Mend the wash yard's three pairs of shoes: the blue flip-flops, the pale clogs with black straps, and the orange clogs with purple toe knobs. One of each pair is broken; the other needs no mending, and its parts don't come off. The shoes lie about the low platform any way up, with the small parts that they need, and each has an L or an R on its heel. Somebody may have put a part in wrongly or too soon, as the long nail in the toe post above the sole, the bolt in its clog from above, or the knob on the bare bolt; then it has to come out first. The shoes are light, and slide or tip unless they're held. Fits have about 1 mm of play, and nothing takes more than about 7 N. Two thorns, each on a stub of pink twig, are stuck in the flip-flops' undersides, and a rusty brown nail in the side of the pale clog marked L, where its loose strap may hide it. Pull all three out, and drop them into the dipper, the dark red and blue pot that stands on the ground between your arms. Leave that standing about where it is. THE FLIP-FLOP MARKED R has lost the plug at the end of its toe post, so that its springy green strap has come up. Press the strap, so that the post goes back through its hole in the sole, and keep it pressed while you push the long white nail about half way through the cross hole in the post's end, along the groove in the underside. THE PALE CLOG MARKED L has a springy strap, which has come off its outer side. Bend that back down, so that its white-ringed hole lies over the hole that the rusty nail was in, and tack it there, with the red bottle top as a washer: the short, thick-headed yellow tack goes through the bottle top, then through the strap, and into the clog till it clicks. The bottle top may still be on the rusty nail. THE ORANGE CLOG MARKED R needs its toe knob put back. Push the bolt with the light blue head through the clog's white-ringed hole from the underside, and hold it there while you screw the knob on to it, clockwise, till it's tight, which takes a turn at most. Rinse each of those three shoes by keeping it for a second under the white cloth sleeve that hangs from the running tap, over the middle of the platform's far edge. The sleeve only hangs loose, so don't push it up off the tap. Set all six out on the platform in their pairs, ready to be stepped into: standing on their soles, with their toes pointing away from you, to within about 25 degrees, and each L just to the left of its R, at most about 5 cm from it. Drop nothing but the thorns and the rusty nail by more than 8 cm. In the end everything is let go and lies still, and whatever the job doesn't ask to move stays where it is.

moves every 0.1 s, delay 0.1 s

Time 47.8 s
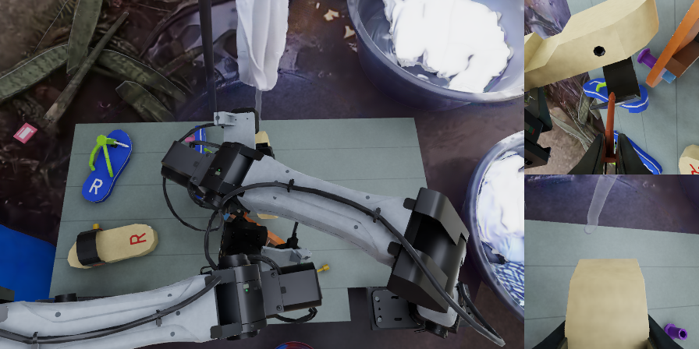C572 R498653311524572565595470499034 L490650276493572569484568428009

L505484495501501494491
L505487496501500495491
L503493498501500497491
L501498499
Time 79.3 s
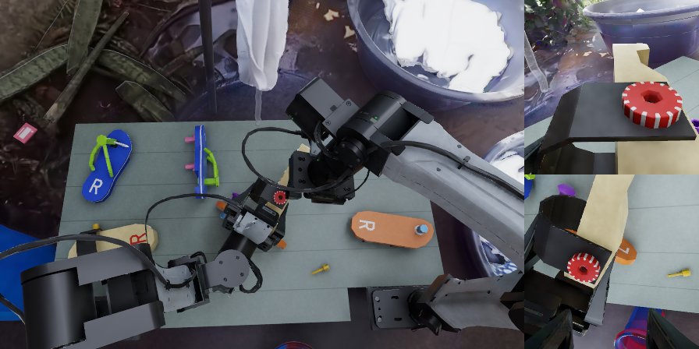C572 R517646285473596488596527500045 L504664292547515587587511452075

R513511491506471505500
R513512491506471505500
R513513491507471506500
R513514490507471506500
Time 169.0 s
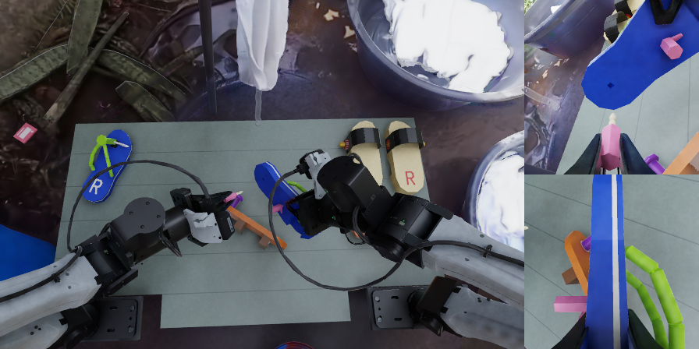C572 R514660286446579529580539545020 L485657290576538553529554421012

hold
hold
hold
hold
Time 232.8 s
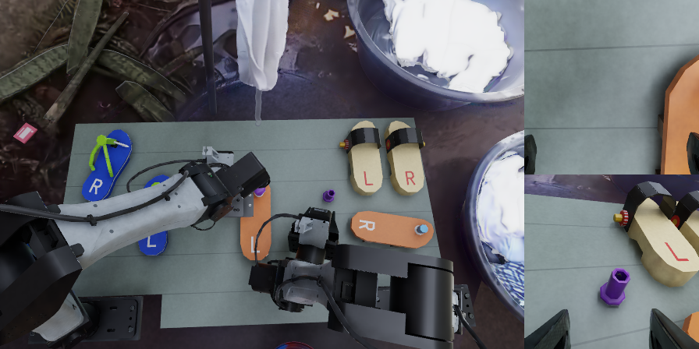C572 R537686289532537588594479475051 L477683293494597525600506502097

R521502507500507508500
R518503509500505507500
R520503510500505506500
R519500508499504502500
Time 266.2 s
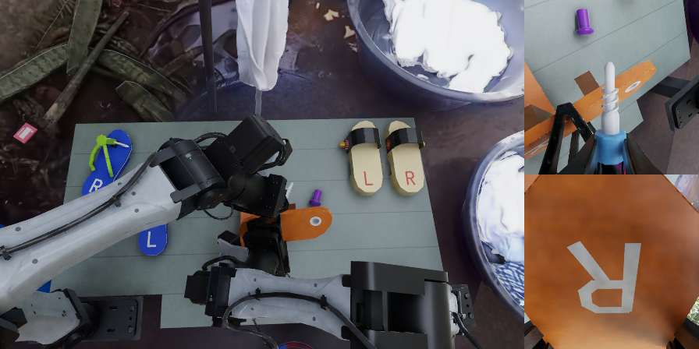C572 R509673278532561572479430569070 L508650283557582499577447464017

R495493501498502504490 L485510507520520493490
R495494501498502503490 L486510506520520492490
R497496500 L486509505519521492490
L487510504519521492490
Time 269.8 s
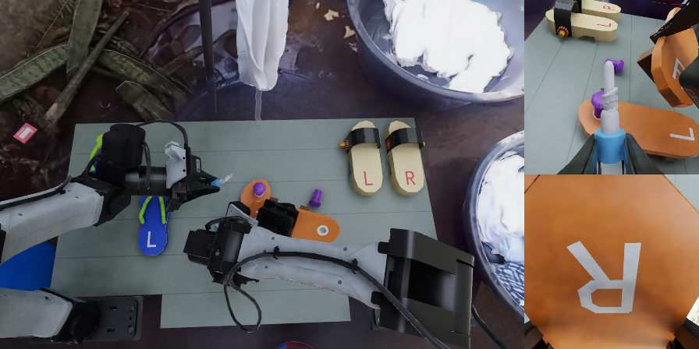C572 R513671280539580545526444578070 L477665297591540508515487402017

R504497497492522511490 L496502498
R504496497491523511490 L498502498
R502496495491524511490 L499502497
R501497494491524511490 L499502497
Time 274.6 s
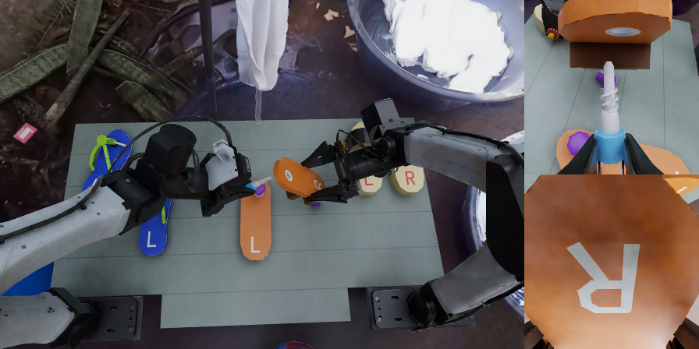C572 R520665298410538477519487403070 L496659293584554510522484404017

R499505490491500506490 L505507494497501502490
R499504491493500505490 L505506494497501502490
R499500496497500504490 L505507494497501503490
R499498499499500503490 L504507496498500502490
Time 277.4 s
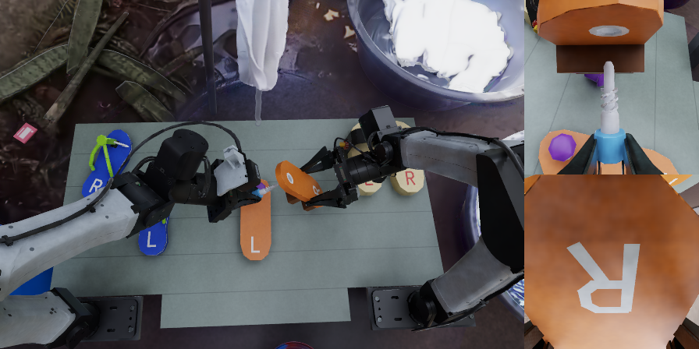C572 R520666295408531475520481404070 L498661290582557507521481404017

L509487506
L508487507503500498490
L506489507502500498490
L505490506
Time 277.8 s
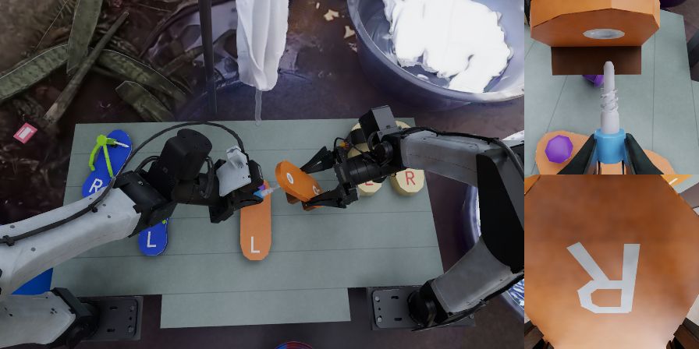C572 R520666295408531475520481404070 L499661290582558506521481404017

L506490506
L505490506
L504492505
L502495502
L501498501
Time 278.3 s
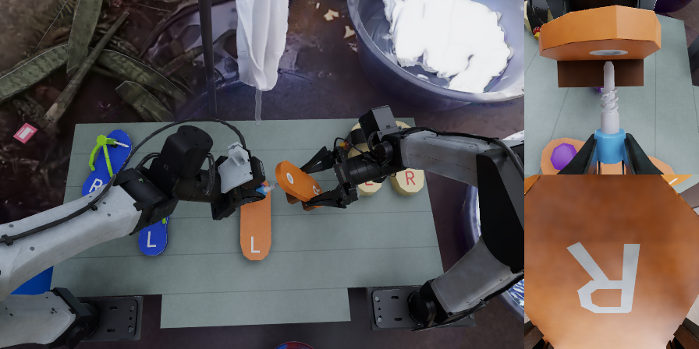C572 R520666295408531475520481404070 L501659291582556507520483404017

hold
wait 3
L501499501
L503498501500499500490
L505496502
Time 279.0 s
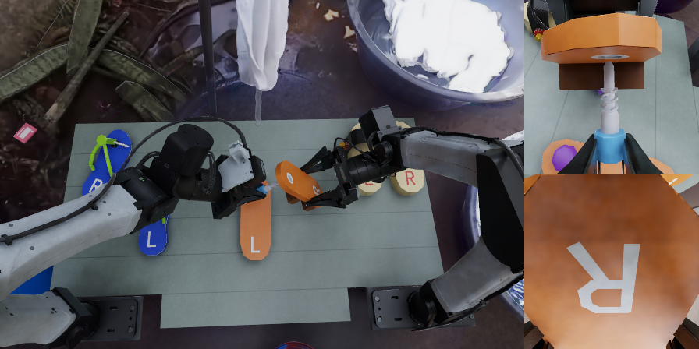C572 R520666295408531475520481404070 L501658292582556507520483404017

L507496502
L507496502
L506497502500500501490
L504499501
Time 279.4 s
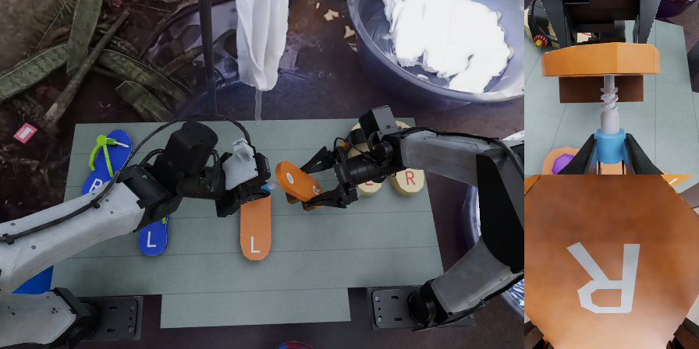C572 R520666295408531475520481404070 L503656292583556507520482404017

L502499501
hold
hold
hold
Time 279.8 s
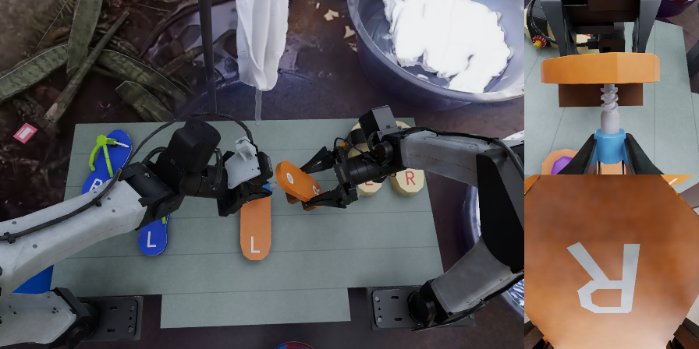C572 R520666295408531475520481404070 L504656292582556507520482404017

hold
R500499500 L501499500
R500498499499500501490 L502498500501500499490
R499498500 L502497501
R499497500500500502490 L501497502
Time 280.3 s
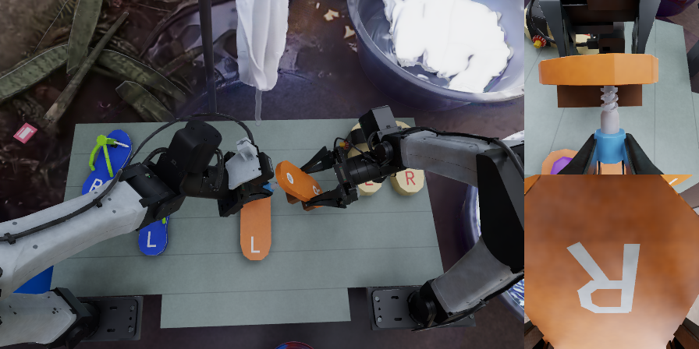C572 R520666295408531475520481404070 L504656292582556507520483404017

R499497500 L501497502
R499497499 L501498501
R499496499
R499496499
R499496500
R499497500
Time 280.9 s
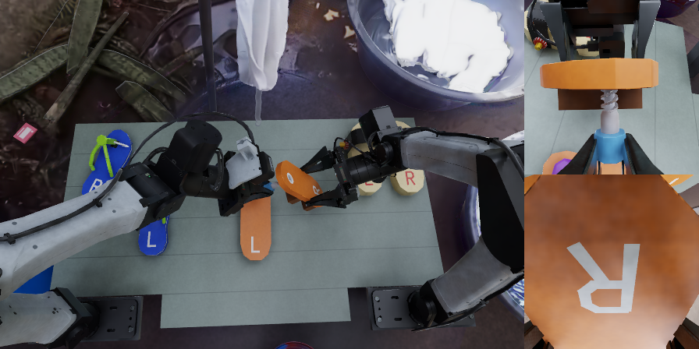C572 R520666295408531475520481404070 L504656292583556507520483403017

R499497500
hold
hold
hold
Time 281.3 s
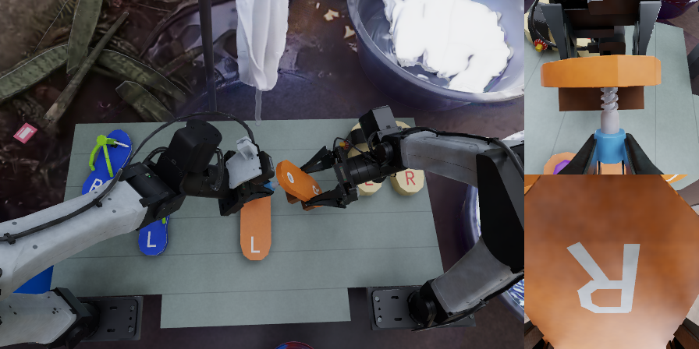C572 R520666295408530475520481404070 L504656292583556507520483403017

hold
L501500502501499501490
L501500504501498502490
L505498505500498502490
L508495505
L510493503
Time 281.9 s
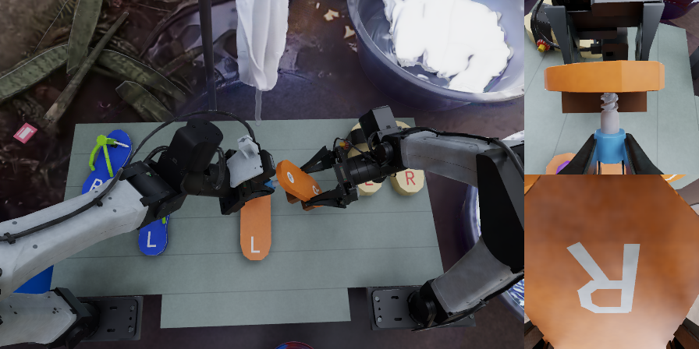C572 R520666295408529475520481404070 L505655293582557508521483404017

L511491504500500501490
L511490504
L510492502
L507495501
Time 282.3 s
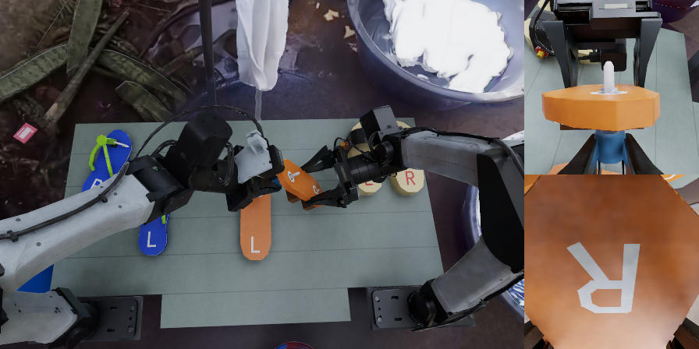C572 R520665295408529475520481404070 L508653294582557507521483404017

L504496501
L502498500
L502498500
L502498500
L502498500
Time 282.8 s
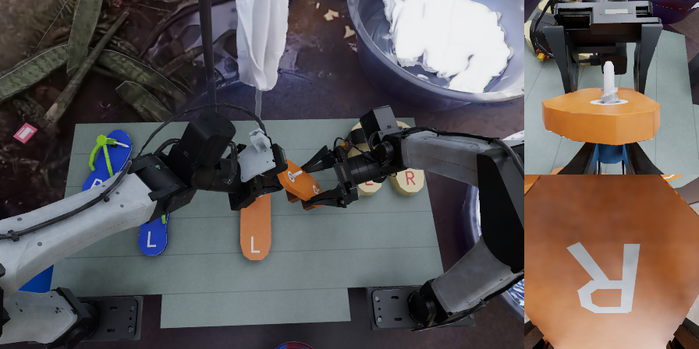C572 R520665295408529475520481404070 L509652294582557508521483404017

L502498500
L502499500
hold
hold
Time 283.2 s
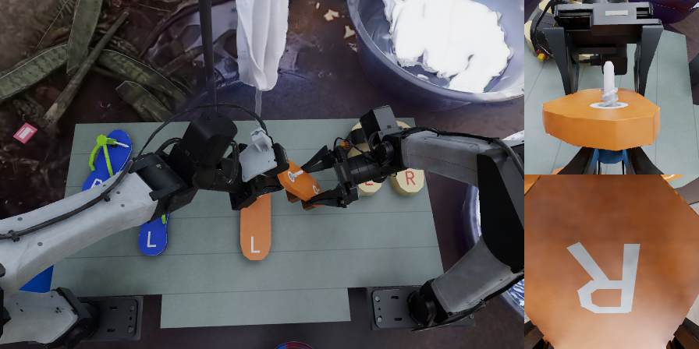C572 R520665295408529475520481404070 L509652294581557508521483404017

hold
hold
R500500500500500500529
R500500500500500500529
R500500500500500500523
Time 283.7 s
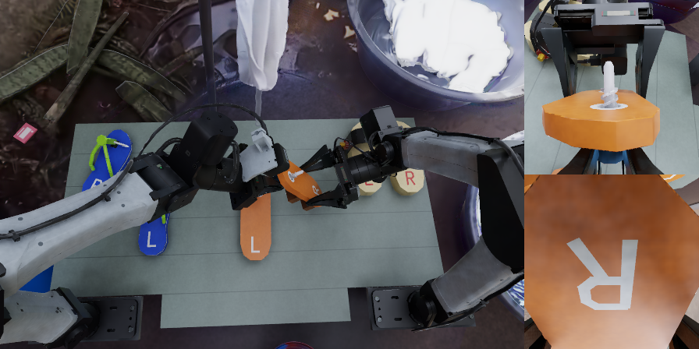C572 R520665295408529475520481404097 L509652294581558508521483404017

hold
L500498501
L500498501
R500499502503499500500 L500498501
R500498503505498501500 L500498501
R504497509511497501500 L500498501
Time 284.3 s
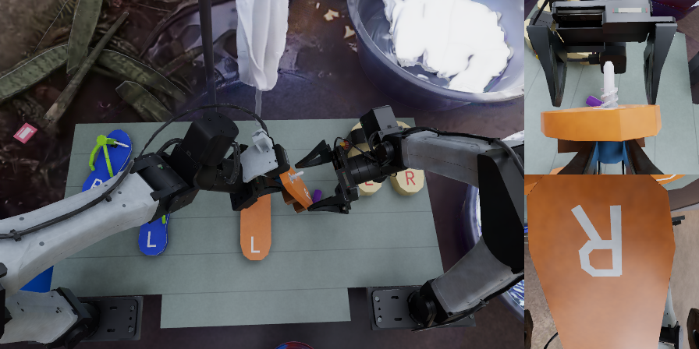C572 R520665295408529475520481404097 L509652294581558507521483404017

R508496515516496501500 L500498501
R517497515514496500500 L499498500
R527500514510497498500 L498497499501501499490
R528504511508497494500 L487497501
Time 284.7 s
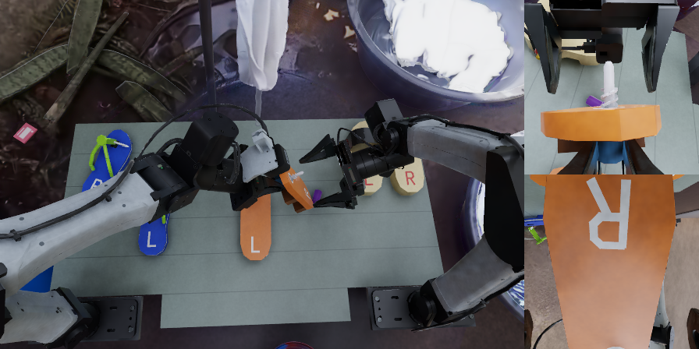C572 R525661297409532474522486404097 L509652294581558507521483404017

R526506509508496490500 L475497503501499499490
R516512500509494487494 L465493509501496499490
R510518493509492486494 L457490515502493499490
R505518488508492486500 L460488516503493499490
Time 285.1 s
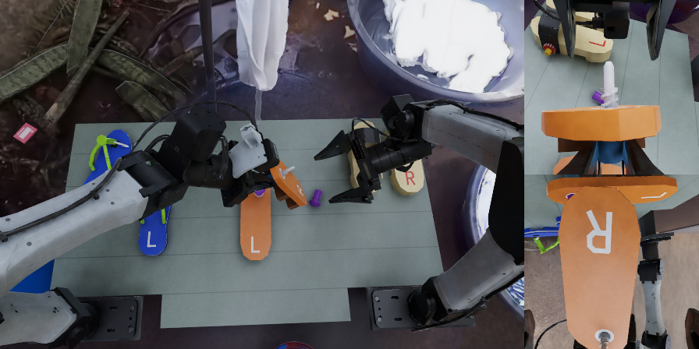C572 R531663298414543473524489404092 L502650298581557511526482405017

R504517489511491485495 L467495511501495500490
R502517488513490483495 L474502506499496501490
R503517490514490481492 L482506499
R504517490514491480494 L487505496
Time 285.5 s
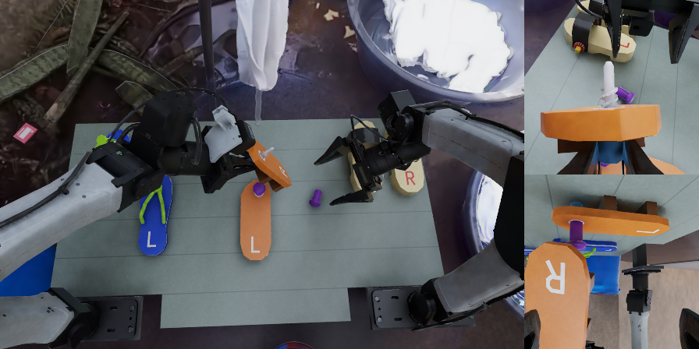C572 R531665297423559474533502406085 L495648303581557517532483407017

R505518491514492479493 L490504494
R506519492514492478495 L491503494
R507519493514492478493 L491503494
R508519493514493478495 L491503494
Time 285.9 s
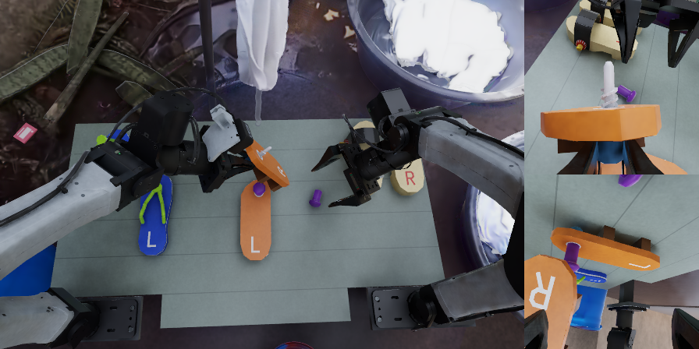C572 R531668296438576480544513411076 L495649303581557517532482407017

R508519494515493478492 L493502495
R508518494515493477494 L496501497
R509517495516493477493 L498501498
R510517496516494477495 L499501499
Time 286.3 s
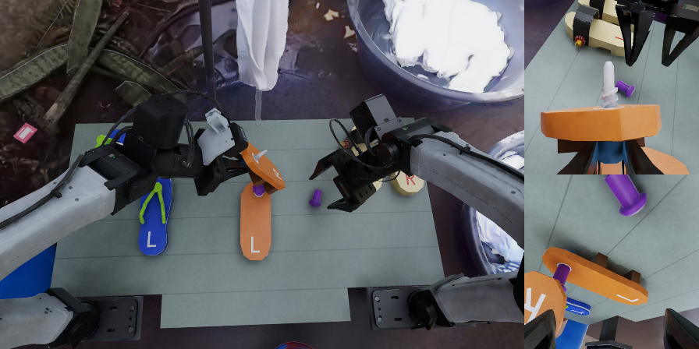C572 R531672294455589490555519419066 L493649302580557517532483407017

R510516498517494478493
R510516498517495478495
R510515498518495478493
R511515499518495478495
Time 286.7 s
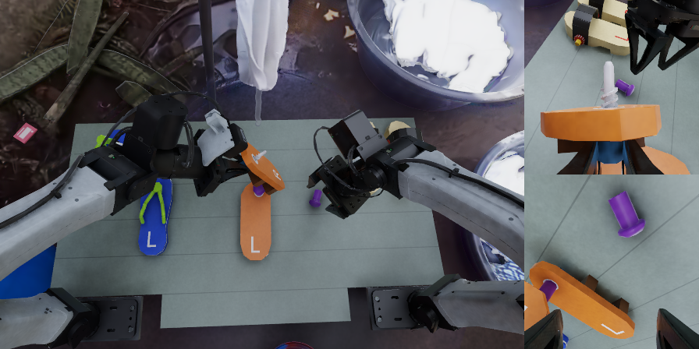C572 R530675292471596503566523429057 L493649302580557517531483407017

R511514499518495477492
R512514500518495477494
R512516500519494477495
R513519499518494476500
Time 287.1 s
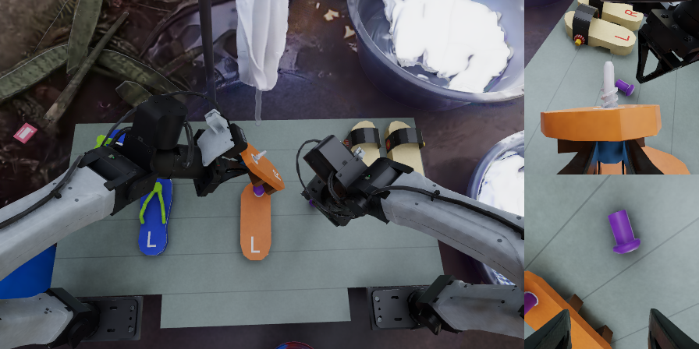C572 R530677291487597519577522440048 L493649302580557517531483407017

R513518499518495476500
R513517500519495476500
R513516500520495476500
R513514500521494476500
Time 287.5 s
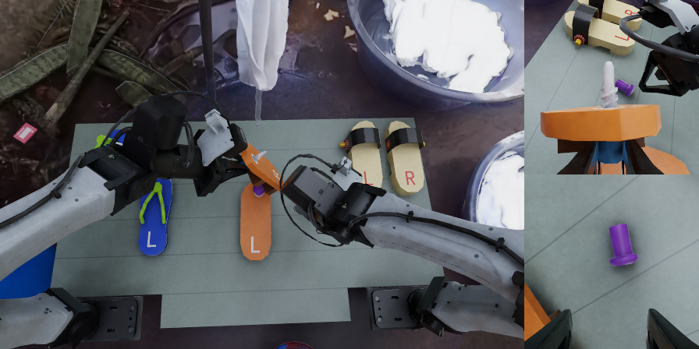C572 R529681289502593536586517452048 L493649302580557517531483407017

R512514500521494477500
R512513500521494477500
R511515500517493479500
R510516500513493482500
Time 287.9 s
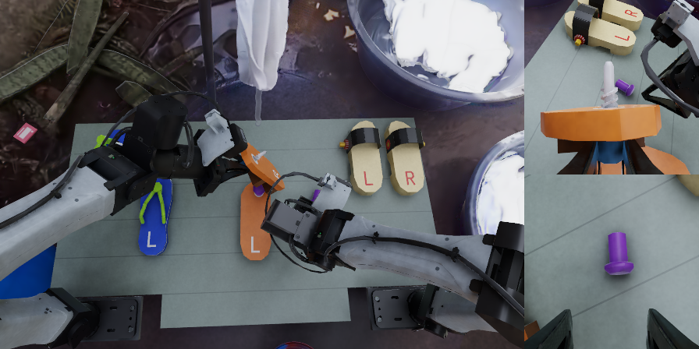C572 R529684288514584552593508463048 L493649302580557517531483407017

R510516501510494485500
R511515502507496488500
R512514504505498490500
R513513505504499492500
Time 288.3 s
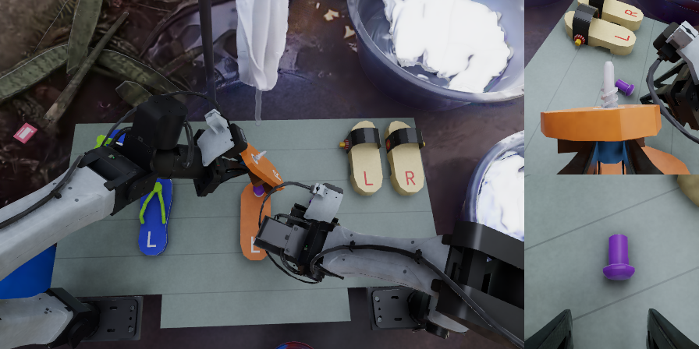C572 R529687288517580557594504467048 L493649302580557517531483407017

R514513505503500492500
R516514505502501492500
R515514505502501492500
R515511504502501492500
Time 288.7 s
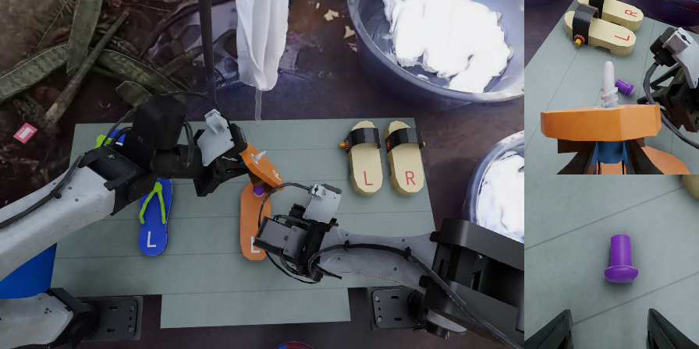C572 R529689289517580558594504467048 L493649302580557517531483407017

R515509503502500492500
R514508503502500493500
R514507503502500493500
R514507503502500493500
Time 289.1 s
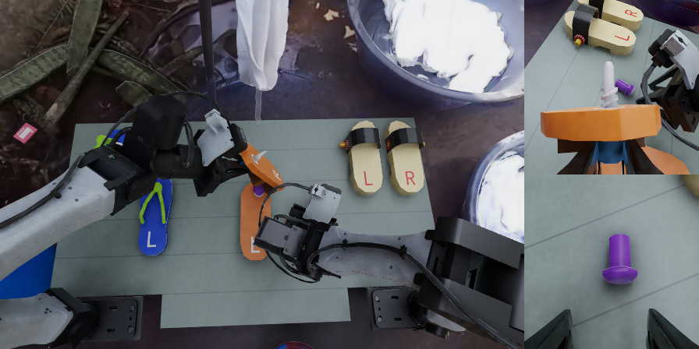C572 R529690289517580558594504467048 L493649302580557517531483407017

R514507503502501493500
R511506502502500494500
R507503502502500496500
R503500502
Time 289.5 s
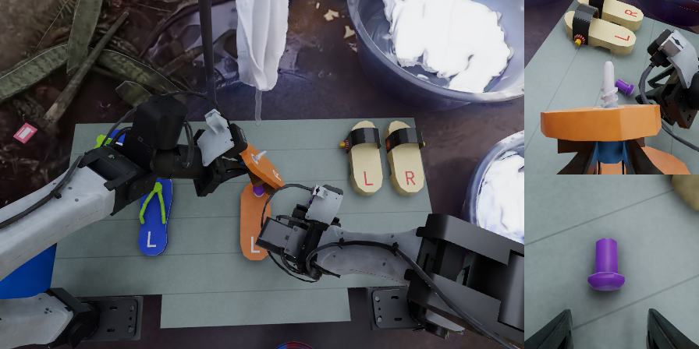C572 R532692289521578559594499467048 L493649302580557517531483407017

hold
hold
hold
hold
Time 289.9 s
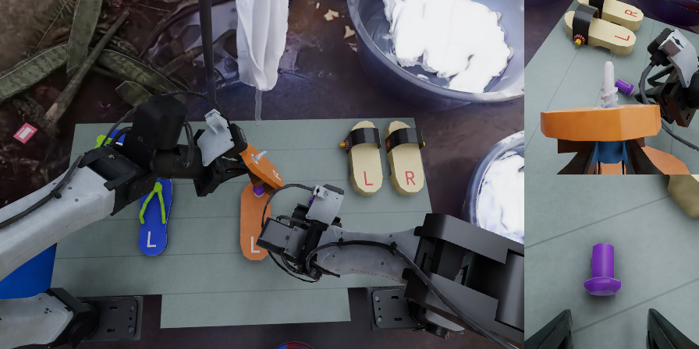C572 R533691290522577560594499467048 L493649302580557517531483407017

R495502506
R490502512501499501500
R492506513500499501500
R494506512
R497507509500499500500
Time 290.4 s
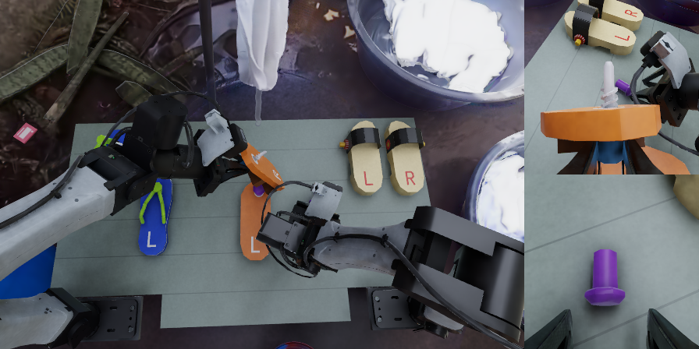C572 R532694293522577560594499466048 L493649302580557517531483407017

R500507506
R500506503
R501505504
R502506504
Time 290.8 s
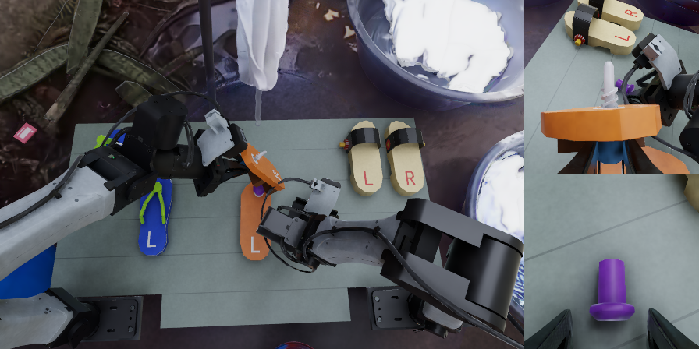C572 R532696295522576561594499467048 L493649302580557517531483407017

R504507504499501500500
R504507503
R502505501
R501503499
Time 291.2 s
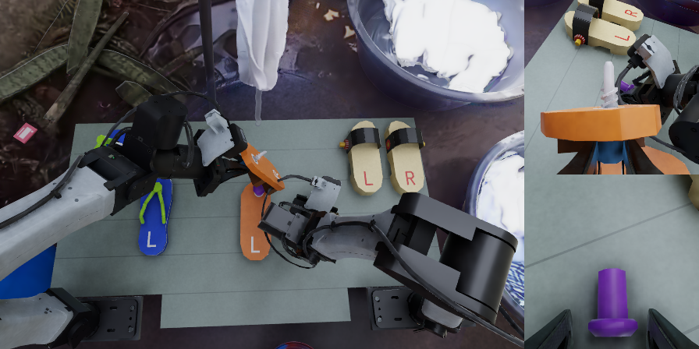C572 R533698297523576560594499466048 L493649302580557517531483407017

R500502498
R500502498
R500502498
R500501498
R500501498
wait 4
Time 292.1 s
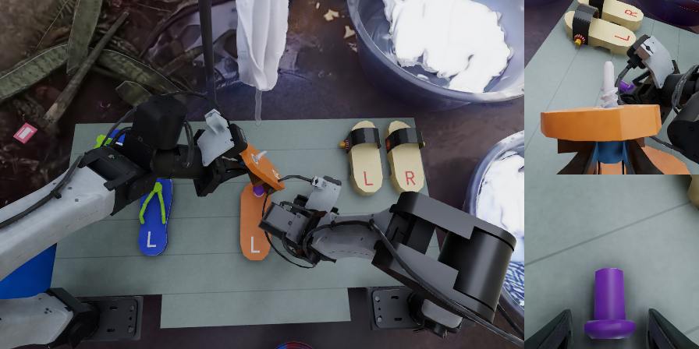C572 R533698296523577560594499466048 L493649302580557517531483407017

R500500499500500500460
R500500500500500500460
R500500500500500500474
R499500500500500500474
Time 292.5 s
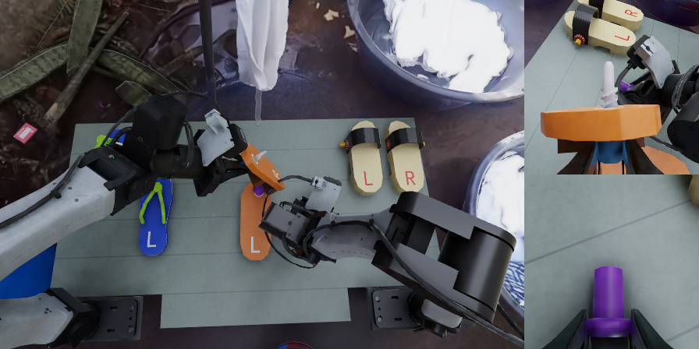C572 R533698296523577560594499466027 L493649302580557517531483407017

R500500500500500500474
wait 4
R491486505502499502490
R483471510504498504490
R485463510504493501490
R484456511505489500490
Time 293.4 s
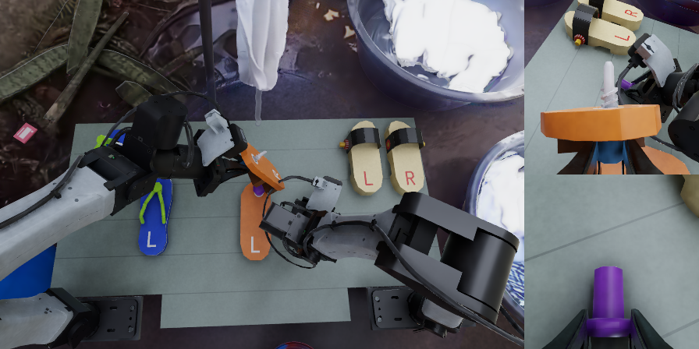C572 R533695296523577560595497468027 L493649302580557517531483407017

R489462508505483495490
R493469506505479491490
R496474506504477489490
R495475506504475488490
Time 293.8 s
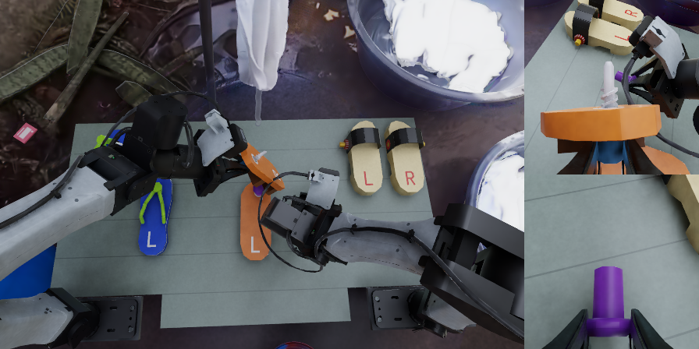C572 R532687298517575564598492484027 L493649302580557517531483407017

R491474507504474489490
R491474507504473489490
R491475507504473489490
R491475506504473489490
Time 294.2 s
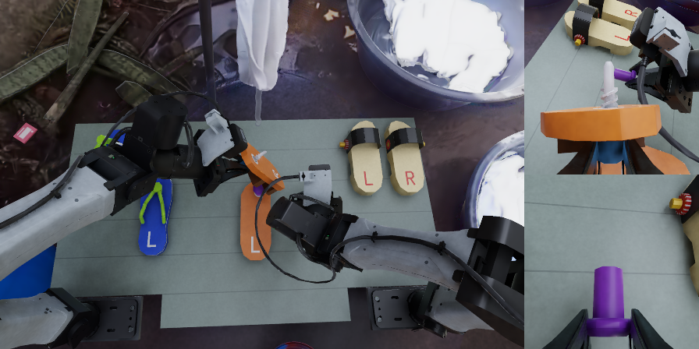C572 R529681299505571570598483510027 L493649302580557517531483407017

R492476506504473489490
R491476505504473490490
R491476505504472490490
R490476505504472490490
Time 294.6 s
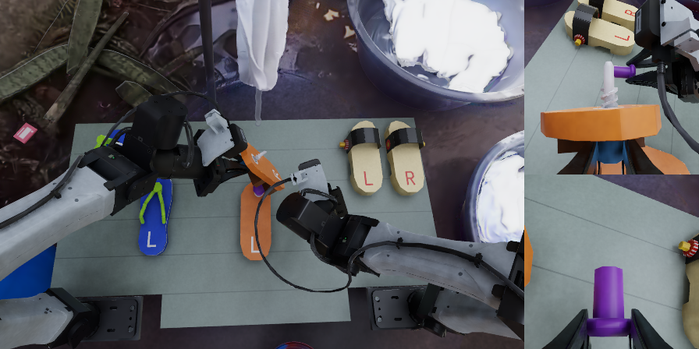C572 R526675301493568573590473534027 L493649302580557517531483407017

R490476505504472490490
R489476504505472490490
R485470506506472492490
R481464508507472494490
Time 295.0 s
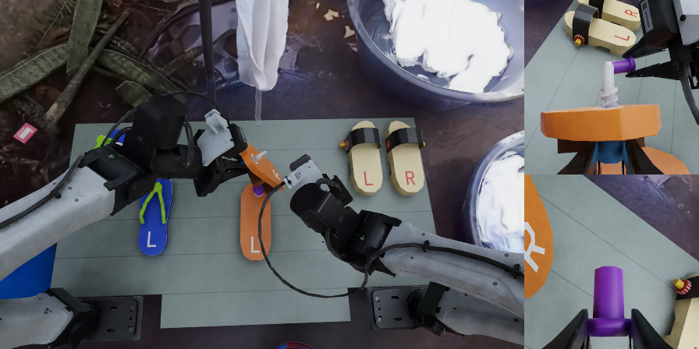C572 R524668303482567572575462554027 L493649302580557517531483407017

R481462509508472494490
R480461509508471494490
R480459508509471494490
R481460507508471494490
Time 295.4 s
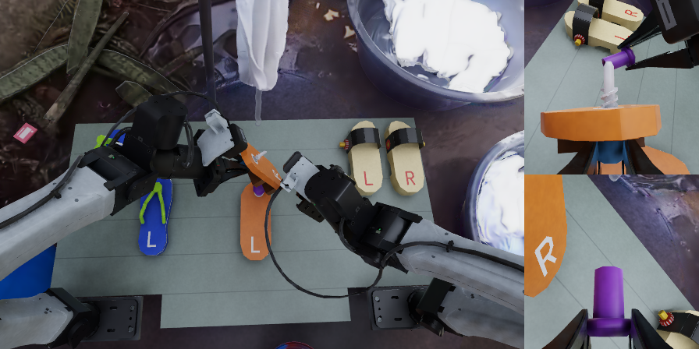C572 R522662305470566568555453569027 L493649302580557517531483407017

R482460506509471495490
R483460507509471495490
R483459506509471495490
R483459506509471495490
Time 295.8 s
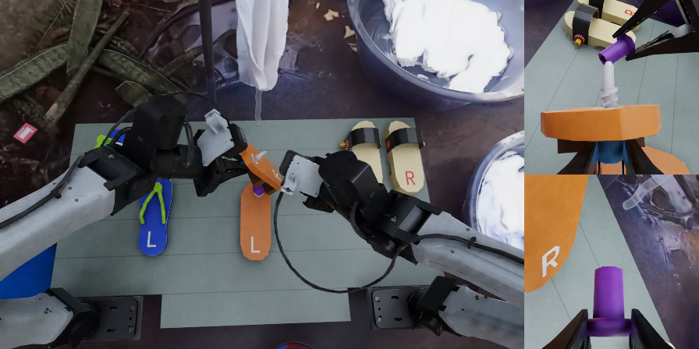C572 R521656307461568562531446578027 L493649302580557517531483407017

R482463506508471495490
R483467506508471494490
R483467506508471494490
R484468506508471494490
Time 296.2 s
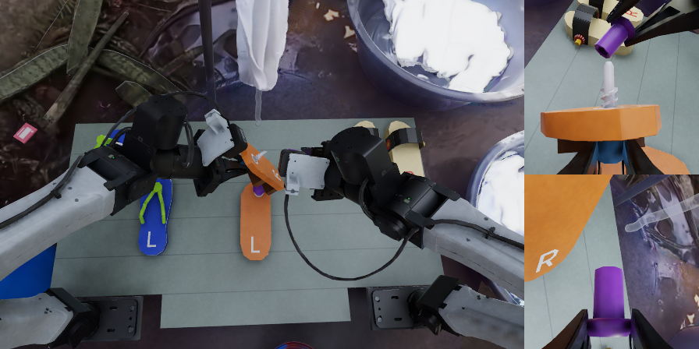C572 R518650308453570554504441581027 L493649302580557517531483407017

R484468506508471494490
R484467506508471494490
R485466506509472495490
R485466507509472495490
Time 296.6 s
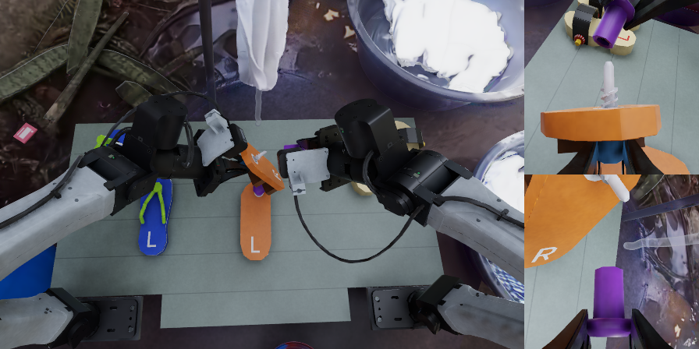C572 R516644310449574544478439576027 L493649302580557517531483407017

R486466507509472495490
R486467507509472495490
R487467508508473495490
R488468508508473495490
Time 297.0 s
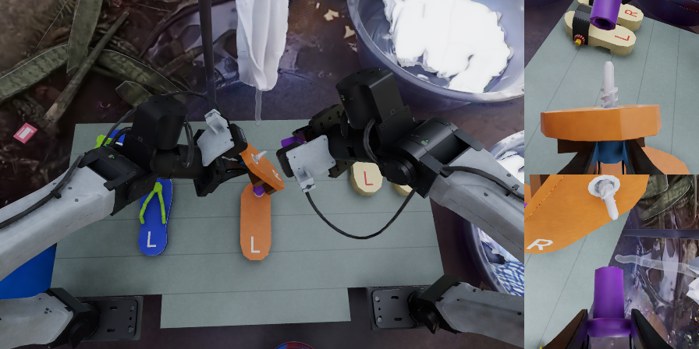C572 R515638312447578533453441566027 L493649302580557517531483407017

R484472506507477496490
R481478502506481497490
R483483500505487499490
R487490498503492501490
